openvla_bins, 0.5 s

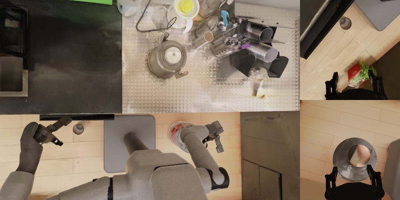R 455 326 1485, 1 54 84, -93 31 -19, 72. L -509 204 1012, -19 23 95, 75 66 -2, 72. Camera 1139, 22 -3 -97

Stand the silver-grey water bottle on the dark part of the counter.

118 125 129 126 125 130 255 127 128 128 128 128 128 255
